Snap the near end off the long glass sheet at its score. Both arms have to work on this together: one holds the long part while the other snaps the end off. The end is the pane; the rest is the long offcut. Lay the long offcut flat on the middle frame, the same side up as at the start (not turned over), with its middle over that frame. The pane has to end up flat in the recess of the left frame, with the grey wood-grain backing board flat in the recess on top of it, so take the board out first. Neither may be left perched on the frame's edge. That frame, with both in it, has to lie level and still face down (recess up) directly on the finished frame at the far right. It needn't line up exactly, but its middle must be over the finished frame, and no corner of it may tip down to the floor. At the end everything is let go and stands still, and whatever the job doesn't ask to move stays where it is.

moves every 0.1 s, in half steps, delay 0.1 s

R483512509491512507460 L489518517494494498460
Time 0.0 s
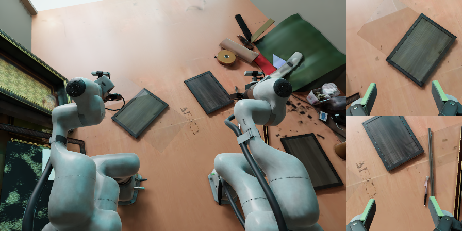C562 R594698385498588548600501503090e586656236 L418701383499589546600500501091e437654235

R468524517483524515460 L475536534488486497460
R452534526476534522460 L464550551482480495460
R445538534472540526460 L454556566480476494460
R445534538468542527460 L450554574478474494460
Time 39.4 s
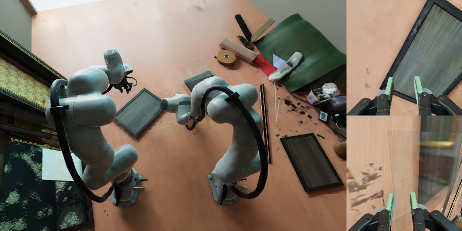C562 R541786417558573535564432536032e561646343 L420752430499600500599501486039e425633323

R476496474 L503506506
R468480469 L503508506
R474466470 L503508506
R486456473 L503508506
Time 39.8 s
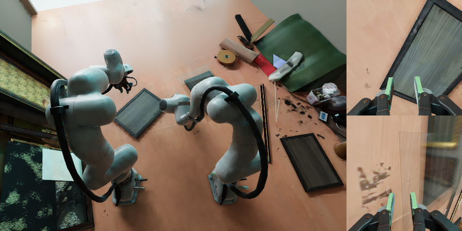C562 R537786416556575535565434537032e561647344 L420752430499600500599501486039e425633323

R498450476499502494500 L503506506
R508452477497502492500 L503506506
R510458475497502492500 L503506506
R512464473495502492500 L503504506
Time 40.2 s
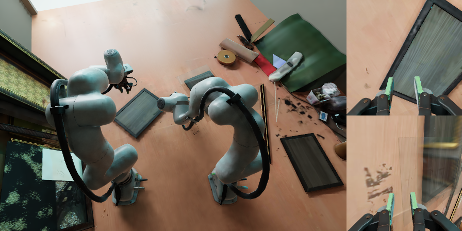C562 R534782416555575535566434536032e561645341 L421752430499600500599501486039e424633324

R512466471495502492500 L501504506
R515466469495502492500 L501504506
R515466469495502494500 L500504504
R515472469495502494500 L500502504
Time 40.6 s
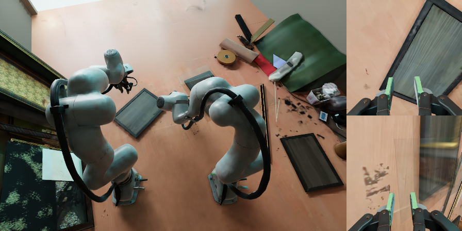C562 R534778416555575535566434536032e562644339 L421752431500600500599500486039e424633324

R517478469495502492500 L500502504
R519484469495502492500 L500502504
R519488467495502492500
R517488469495502492500
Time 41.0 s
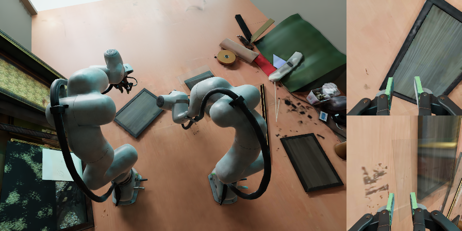C562 R533777416555575535566434536032e562643338 L421752431500600500599500486039e424634324

R517488469495502492500
R517488469495502494500
R517488469495502494500
R517488469495502494500
R517488469495502494500
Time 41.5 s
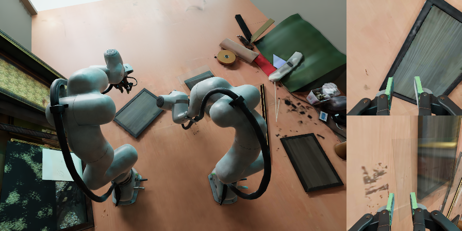C562 R534777416556575535566434536032e562643338 L421753431500600500599500485039e424634325

R517488469495500494500
R514488475497500494500
R511490485
R509492491
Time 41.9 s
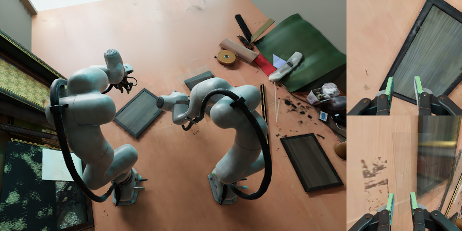C562 R534776413557575534565434537032e562642337 L421753431500600500599500485039e424634325

R509496493
R508496495
R508496495
R508496495
R508496495
R508496495
R506496495
R504498496
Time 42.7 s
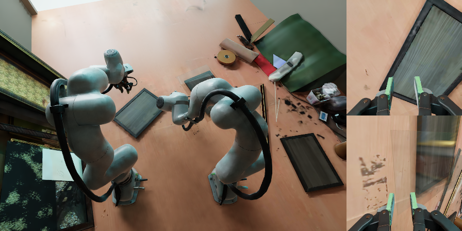C562 R535776412558575534565433537032e562642336 L421753431500600500599500485039e424634325

hold
hold
hold
hold
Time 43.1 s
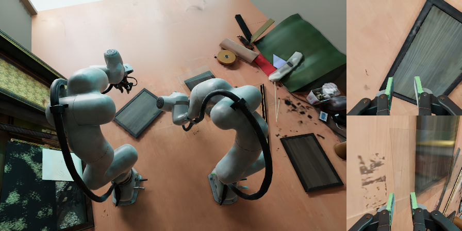C562 R536775412558574534564433537032e562641336 L421753431500600500599500485039e424634325

R507476507497508512518
R515450511492518525518
R522428520491522535514
R526416528492524544500
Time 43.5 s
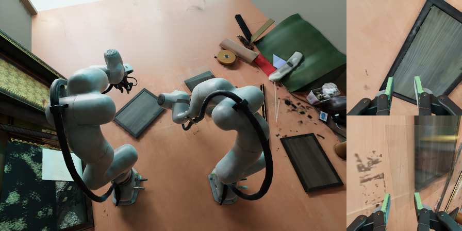C562 R537772412556578527570437535047e564639333 L421753431500600500599500485039e424634325

R523418532492526546500
R520424528492526546500
R505434531492528544500
R495442536491530541500
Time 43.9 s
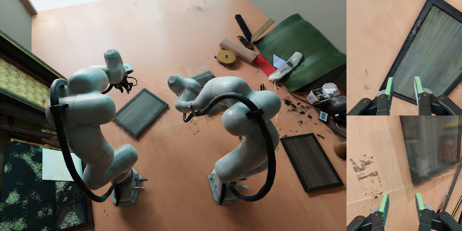C562 R540759415542590515586456526050e571634325 L421753431500600500599500485039e424634325

R485454541491528535500 L524508482500508500500
R480464546492526529500 L547518466500516500500
R480472546490524525500 L566526449500522500500
R478478546488524521500 L578530436500526500500
